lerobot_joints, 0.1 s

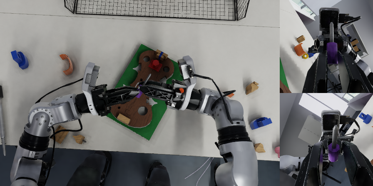R joints -64 -39 48 38 94 46 68, 308 -5 176, -1 99 16, 50 14 -85, 26. L joints -24 26 4 -8 -92 56 -13, 294 13 170, 42 -90 10, -50 -14 85, 13. Camera 144 -33 823, 22 5 -97, 21 -98 0
{"right_j1.pos": -63.8, "right_j2.pos": -39.2, "right_j3.pos": 48.3, "right_j4.pos": 38.3, "right_j5.pos": 94.0, "right_j6.pos": 46.0, "right_j7.pos": 68.4, "right_grip.pos": 31, "left_j1.pos": -23.5, "left_j2.pos": 26.1, "left_j3.pos": 4.0, "left_j4.pos": -8.0, "left_j5.pos": -91.9, "left_j6.pos": 56.3, "left_j7.pos": -13.4, "left_grip.pos": 16}

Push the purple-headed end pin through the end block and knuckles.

{"right_j1.pos": -63.5, "right_j2.pos": -40.4, "right_j3.pos": 48.8, "right_j4.pos": 38.9, "right_j5.pos": 93.3, "right_j6.pos": 46.2, "right_j7.pos": 70.4, "right_grip.pos": 32, "left_j1.pos": -23.4, "left_j2.pos": 26.1, "left_j3.pos": 4.4, "left_j4.pos": -8.1, "left_j5.pos": -92.3, "left_j6.pos": 56.3, "left_j7.pos": -13.3, "left_grip.pos": 3}
